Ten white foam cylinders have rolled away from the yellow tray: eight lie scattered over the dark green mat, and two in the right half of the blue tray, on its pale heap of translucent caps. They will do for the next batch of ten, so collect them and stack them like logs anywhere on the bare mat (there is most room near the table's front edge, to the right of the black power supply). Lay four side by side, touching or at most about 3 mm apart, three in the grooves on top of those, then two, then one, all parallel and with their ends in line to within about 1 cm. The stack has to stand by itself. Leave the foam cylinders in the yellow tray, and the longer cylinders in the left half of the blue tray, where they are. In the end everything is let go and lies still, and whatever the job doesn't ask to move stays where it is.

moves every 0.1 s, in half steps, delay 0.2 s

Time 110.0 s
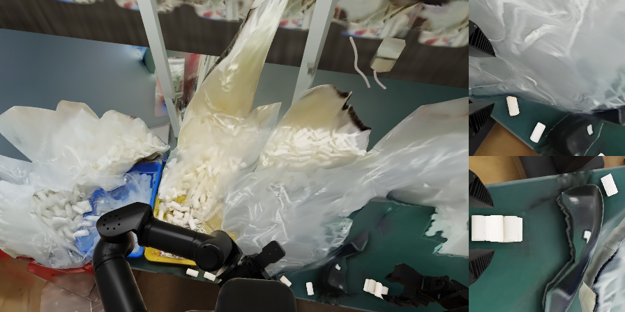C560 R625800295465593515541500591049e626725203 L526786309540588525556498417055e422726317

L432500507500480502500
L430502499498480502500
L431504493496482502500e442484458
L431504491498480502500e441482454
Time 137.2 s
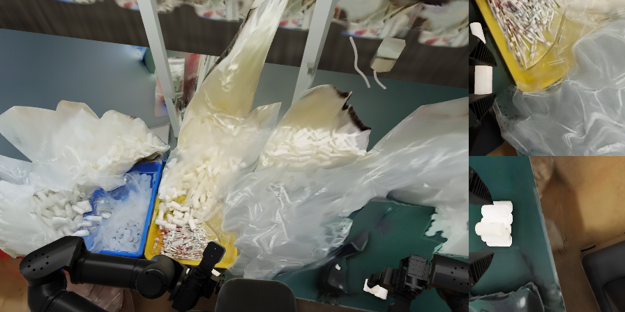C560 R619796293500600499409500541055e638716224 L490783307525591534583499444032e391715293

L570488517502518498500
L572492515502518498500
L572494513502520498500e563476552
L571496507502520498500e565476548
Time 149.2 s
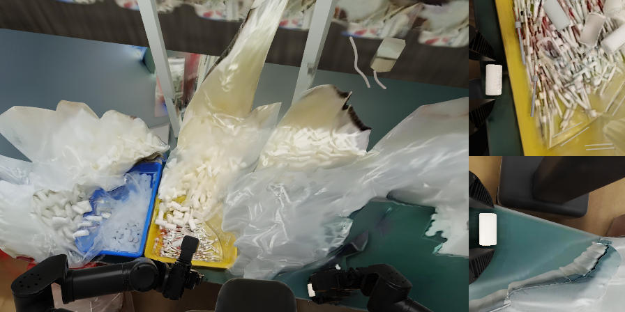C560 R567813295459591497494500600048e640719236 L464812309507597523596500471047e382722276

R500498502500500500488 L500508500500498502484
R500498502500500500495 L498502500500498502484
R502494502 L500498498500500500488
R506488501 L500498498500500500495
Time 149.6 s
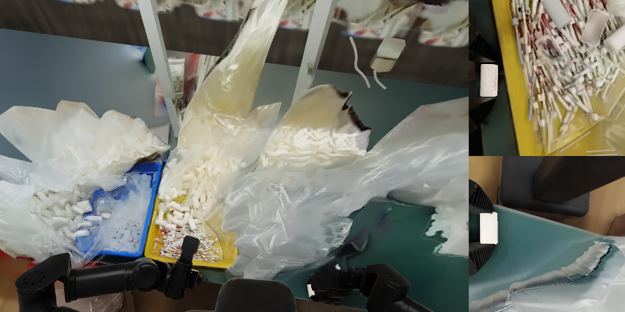C560 R568814295459591498495500600033e640719236 L464814309506597523596500472039e383723278

R506482503 L500492498
R506480503 L500486496
R506480501 L498478496
R504478502 L498474496
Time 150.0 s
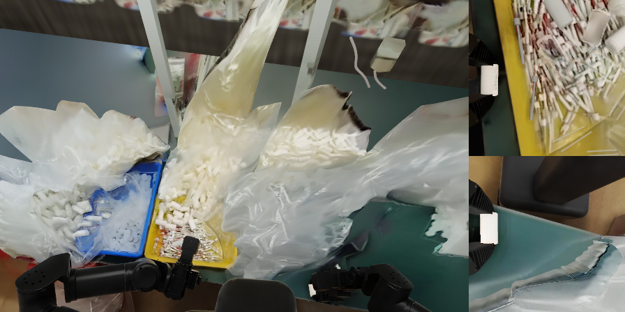C560 R569812295459591497495501600032e640720234 L464814309506597523596500472031e383723277

R502478502 L498474498
R504478504 L498474500
R504478504 L498474500
R504478504 L500474500
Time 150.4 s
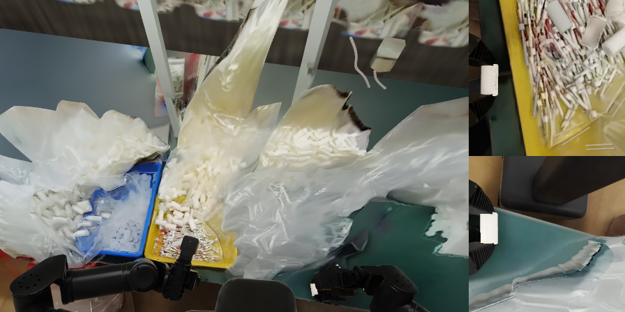C560 R569807295459591497494501600032e639720230 L463809308506597522596500473031e382722276

R502478504 L500474500
R502478504 L500474500
R500476504 L498474500
R502476504 L498474500
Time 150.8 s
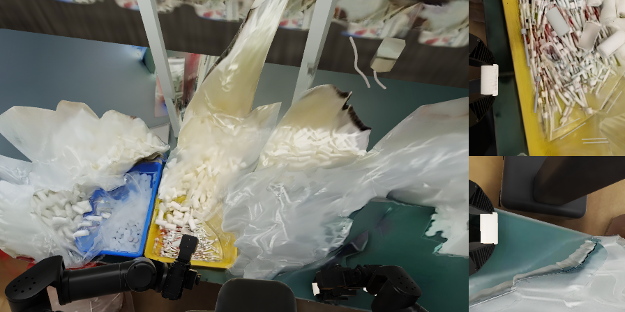C560 R570803295459591497494501600032e639720228 L464805308506597522596500473031e381720275

R502486504 L498482502
R500496502 L500492502
R500498500
hold
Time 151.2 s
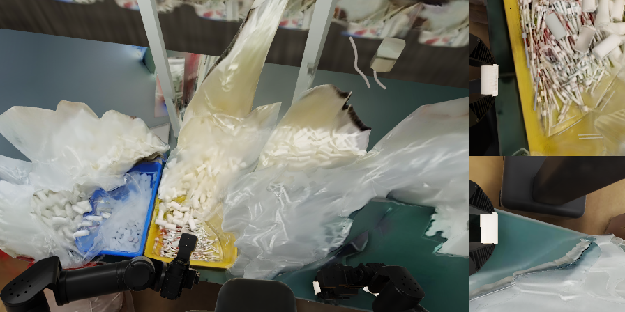C560 R570800295459591497494500600032e638721226 L463801308506597523596500473031e381719274

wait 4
R515500509500504500500e497502492
R555502525502514498500e491506475
R608502540502526496500e483508453
R657500539502536496500e474512438
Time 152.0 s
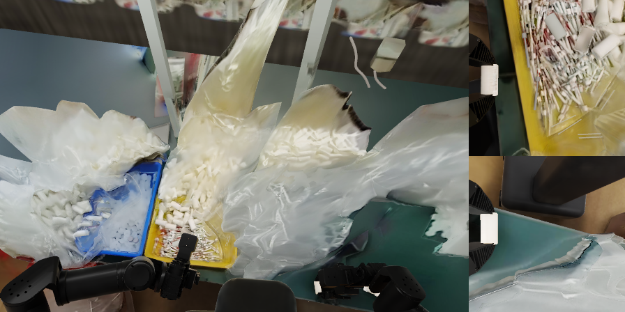C560 R572800296459591498497500600032e637721224 L463801308506597523596501472031e381719274

R687494524502544496500e467514429
R697490499500546496500e463516429
R681486476500542498500e462514439
R643486464500534498500e467512451
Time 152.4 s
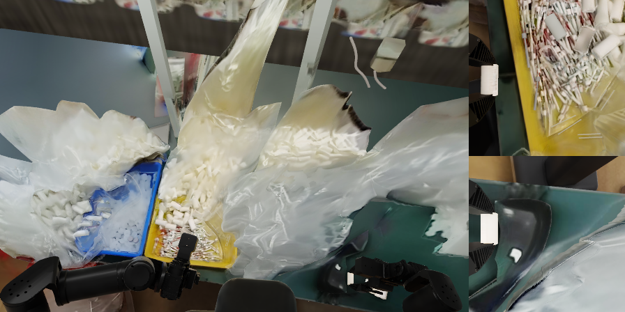C560 R603799301462592508522500598032e632723212 L463801308506597523596501472031e381719274

R590490471500522498500e477506470
R539496488502508500500e491502487
R510498499
R502500500
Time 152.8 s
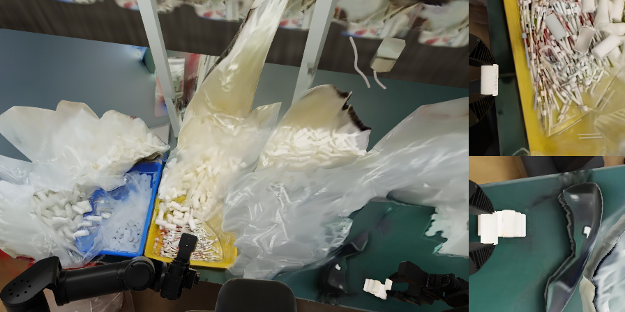C560 R628797295466593515541500591032e627725203 L463801308506597523596501472031e381719274

hold
hold
R498508496
R497516494
R495522492
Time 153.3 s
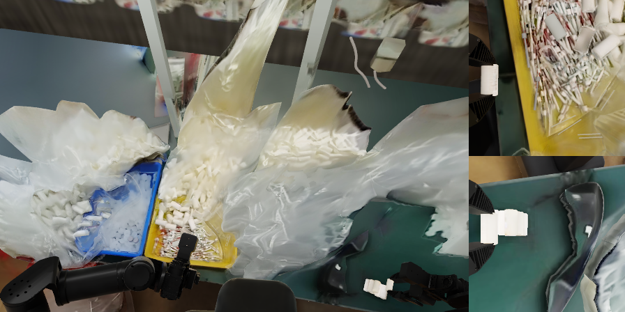C560 R628797295466592516541499591032e626725203 L463801308506597523596501472031e381719274

R495522492
R493520495
R493520495
R494522497
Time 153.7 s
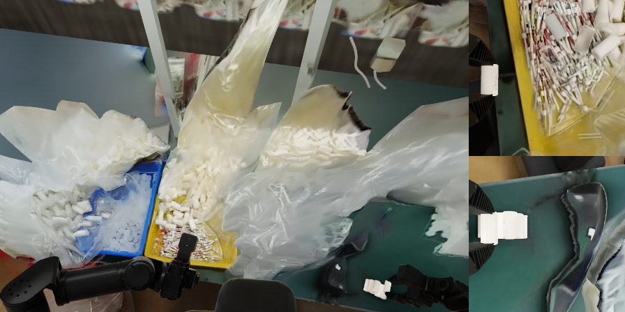C560 R627800294465592516541499591032e626726203 L463801308506597523596501472031e381719274

R494522499
R496514498
R496508500
R496508502
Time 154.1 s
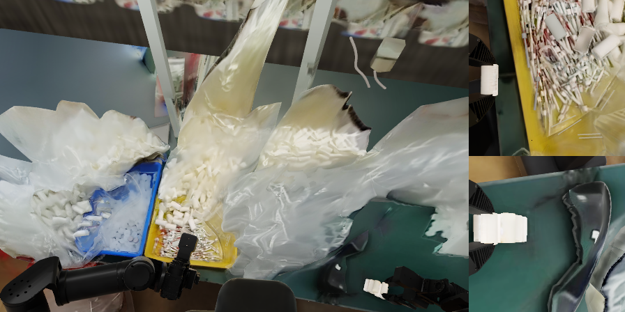C560 R626804294465592516541500591032e626726203 L463801308506597523596501472031e381719274

R496508502500500500518
R498504502500500500518
R500500500500500498514
R500500500500500498506
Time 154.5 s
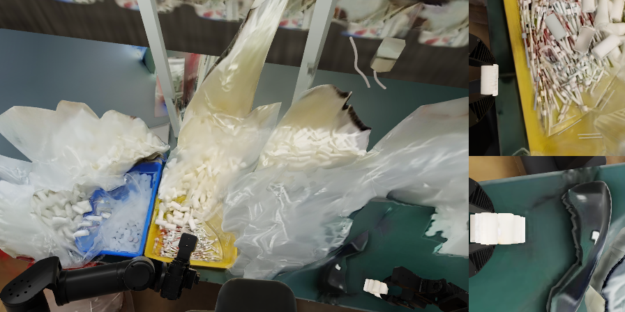C560 R625805294465592516541500591040e626726203 L463801308506597523596501472031e381719274

R502496500
R506492499
R506486497
R506484495
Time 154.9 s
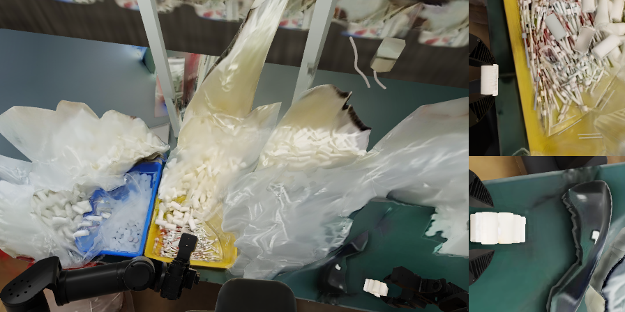C560 R626804294466593516541499591050e626726203 L463801308506597523596501472031e381719274

R506482497
R504482498
R502482500500500500506
R502482500500500500506
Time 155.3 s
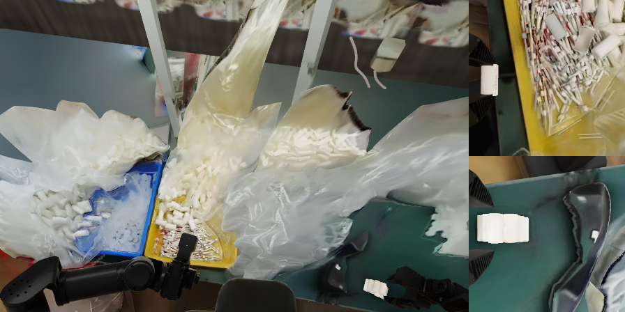C560 R627802293466593516541499591050e625726202 L463801308506597523596501472031e381719274

R502490500500500500505
hold
hold
hold
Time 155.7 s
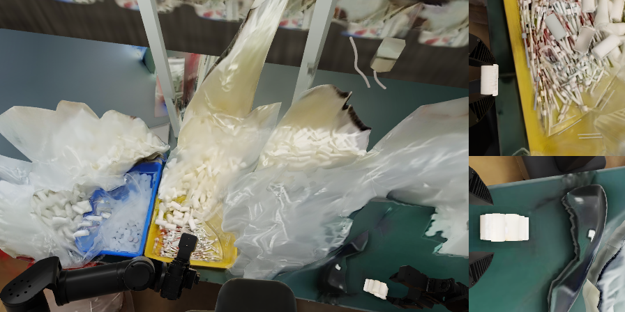C560 R628799294466593516541499591055e625725202 L463801308506597523596501472031e381719274

L510478499502510498500
L520456498504518496500
L546460499505520493500
L566476498506522495500
L573484491504524496500
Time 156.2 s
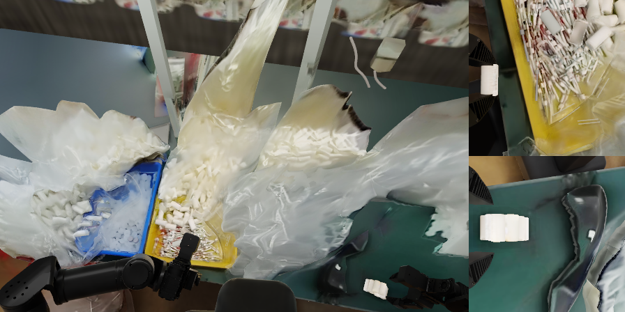C560 R627799293466593516541499591055e625725202 L468795307510597524593499464031e382718277

L573490491503522494500
L574496493505522493500
L573502491504524496500
L571502491504522496500
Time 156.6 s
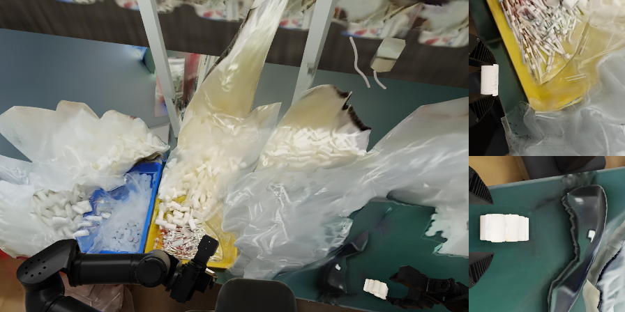C560 R627799293466593516541499591055e625725202 L481793306517595524587497450031e388719288

L572502495504522496500
L572502493504522496500e563494566
L574502493504522496500e566490562
L572502493506522495500
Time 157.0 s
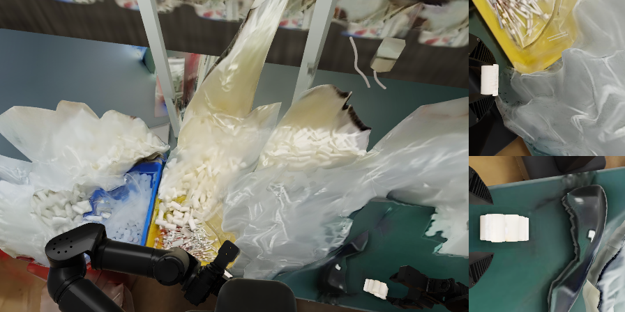C560 R627799293466593516541499591055e625725202 L496793304524594524577496437031e399721301

L574502495504522496500
L576502493504522496500
L576500493503522494500
L573500491503522494500
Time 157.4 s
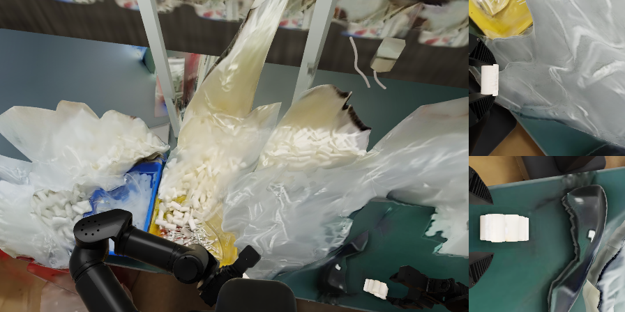C560 R627799293466593516541499591056e625725202 L512793302531592522565496424031e414720313

L574502493504522496500
L574502493504522496500e571488529
L574500495504522496500e571486525
L572500495506522495500
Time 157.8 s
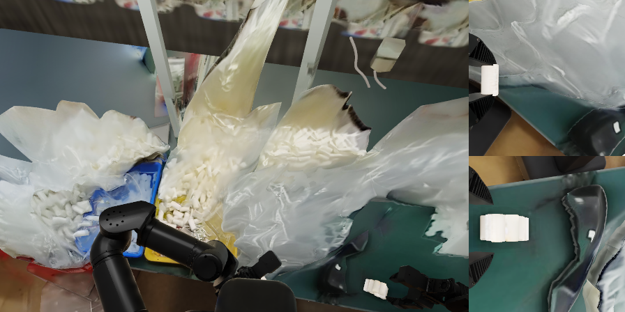C560 R627799293466593516541499591056e625725202 L527793300538591518551495414031e428720320

L576500495505522493500
L574500493504522496500
L572504495504522496500
L574508497506522495500
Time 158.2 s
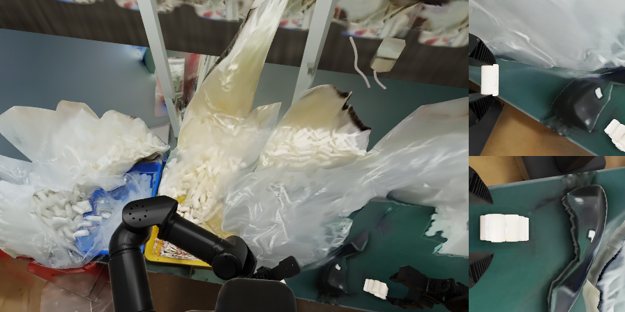C560 R627799293466593516541499591056e625725202 L540793298543589515539496408031e440719323

L572510495506522495500
L566526496504522496500
L558542498504522496500
L548554497504520496500e537546492
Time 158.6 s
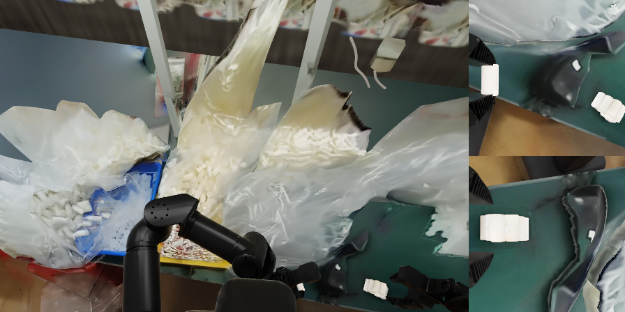C560 R627799293466593516541499591056e625725202 L557795297550586509521499402031e453720324

L534558497502516498500e525556489
L523564494500512498500
L516554496
L508548495
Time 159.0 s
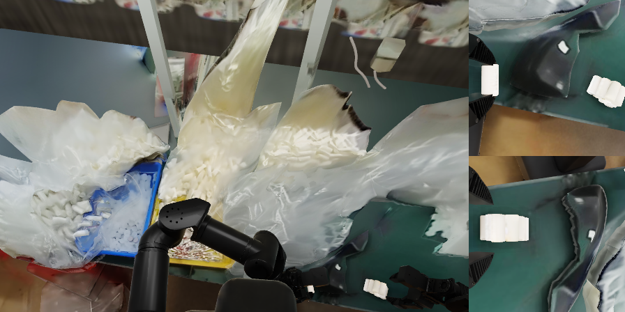C560 R627799293466593516541499591056e625725202 L564805297553585506509501400031e459726323

L508528497e503538490
L504518496e499538490
L504506498498498500518
L502502502500498500518
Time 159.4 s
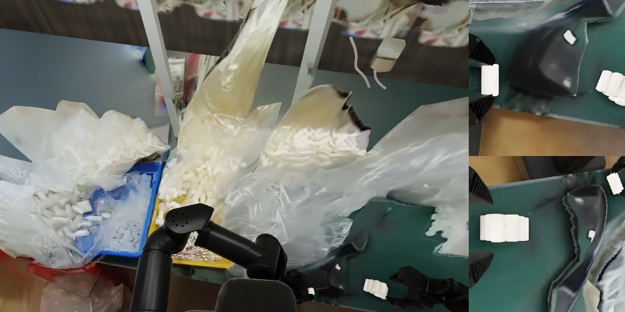C560 R627799293466593516541499591056e625725202 L565812296553585505507501400031e461732321

L502500502500500500514
L502500500500500500506e495520494
L498486498e491518495
L496472498
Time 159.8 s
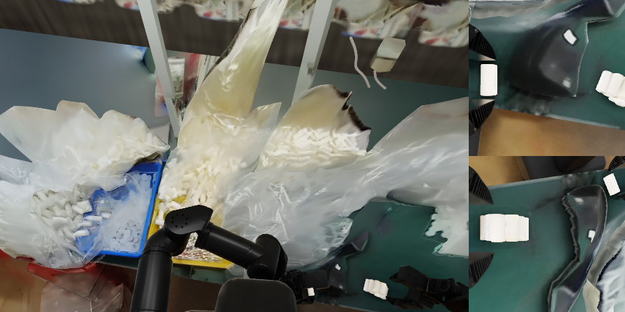C560 R627799293466593516541499591056e625725202 L566813296553585505508501400048e460734321

L480444498498500498506
L464422502500500500506
L450432505502500500505
L444450503
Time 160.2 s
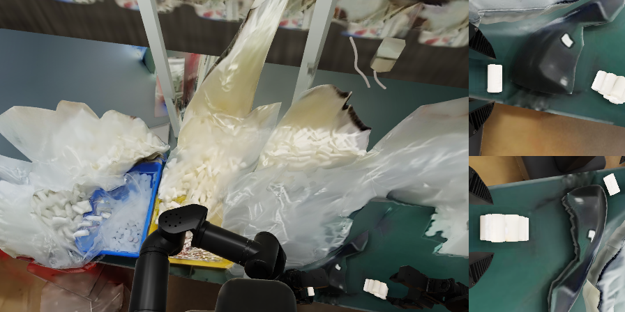C560 R627799293466593516541499591056e625725202 L561803296552585504509500400053e455732321

L442468504
L442476504
L434484504
L436488500
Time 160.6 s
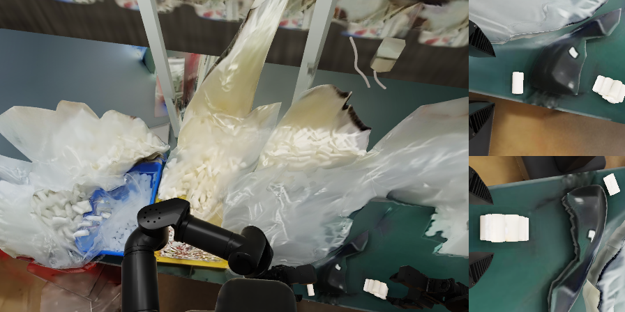C560 R627799293466593516541499591056e625725202 L551796297552585505508501400055e445727322

L436486502
L432486503
L436488504
L446490501
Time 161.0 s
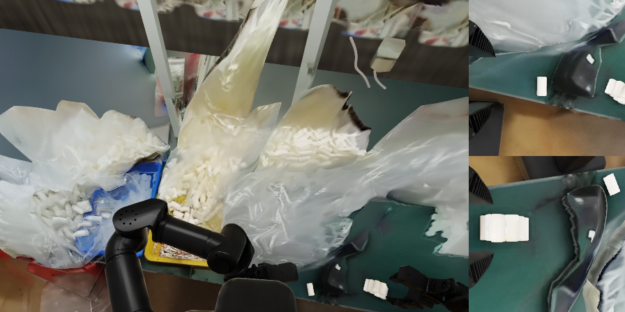C560 R627799293466593516541499591056e625725202 L538793298552585505508501400055e431725320

L454492501
L460494502
L476496500
L482496502
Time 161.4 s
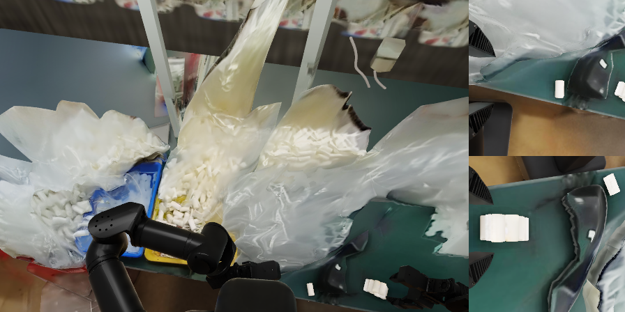C560 R627799293466593516541499591056e625725202 L527791298552585505508501400055e419723316

L482496500
L480496502
L484498500
L488498501
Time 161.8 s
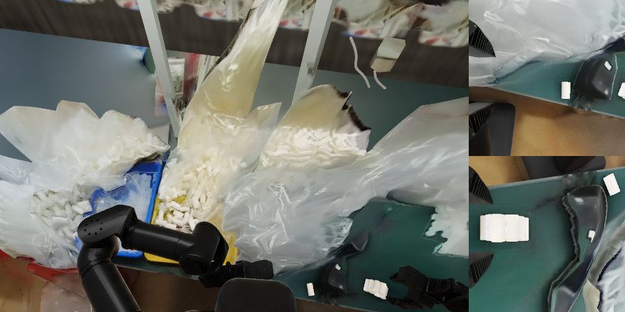C560 R627799293466593516541499591056e625725202 L522790299552585505508501400055e414722313

L490498499
L490498501
L490498501
L490498501
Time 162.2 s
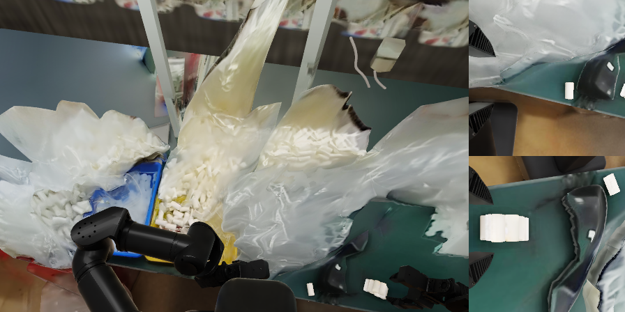C560 R627799293466593516541499591056e625725202 L520790299553585505508501400055e411721312

L494500499
hold
hold
hold
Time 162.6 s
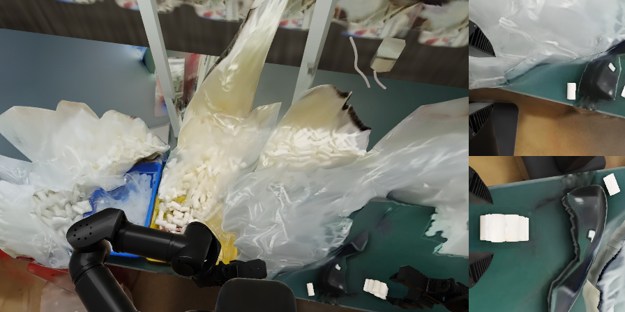C560 R627799293466593516541499591056e625725202 L518789299553585505508501400055e409721311

hold
R473502515500494500500e509498511
R406508543500476502500e528496541
R321514560502456504500e550490578
R265514541502442504500e558484603
R256510494498440504500e551482612
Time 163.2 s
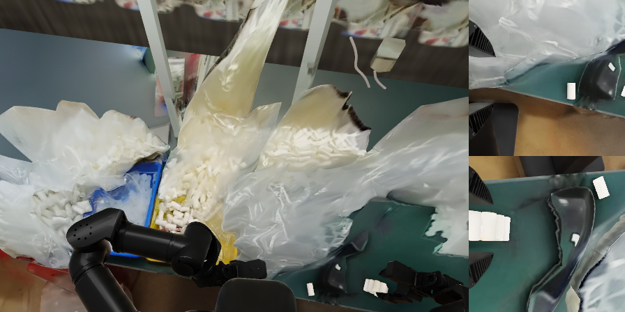C560 R615800299464593513532499595056e629724208 L518789299553585505508501400055e409721311

R297502460498448504500e538484599
R371498456498466504500e520488564
R448498477500486502500e507494525
R489500495
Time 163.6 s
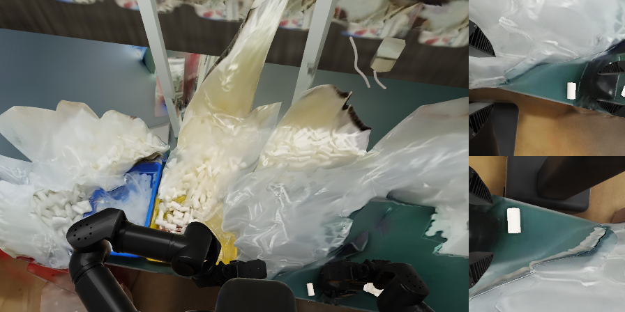C560 R573802298460591498496500600056e638722226 L518790299553585505508501400055e409721311

hold
hold
R500498504
R500498504
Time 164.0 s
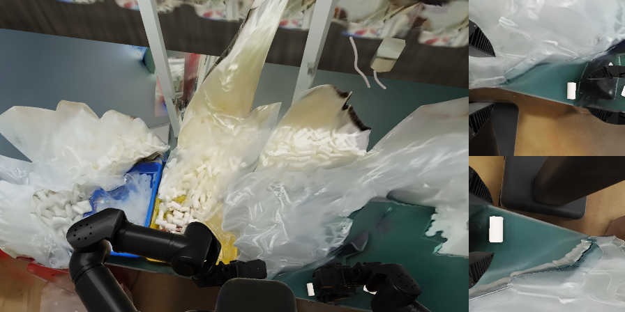C560 R569802296459591497492500600056e639721229 L518790299553585505508501400055e409721311

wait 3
R502508500500500500491
R506518499500500500491
R508524495498502500493
R506526495
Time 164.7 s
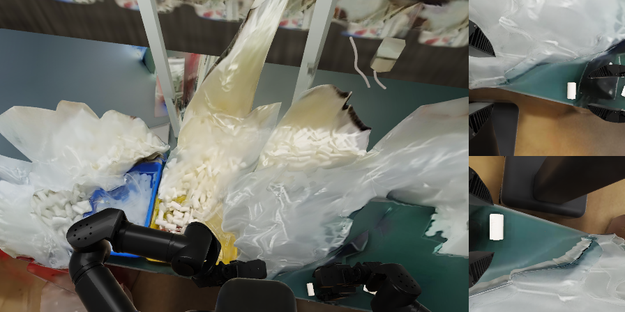C560 R569803297459591498492499600050e639721229 L518790299553585505508501400055e409721311

R500526496
R498526496
R493524495498502500500
R491524495
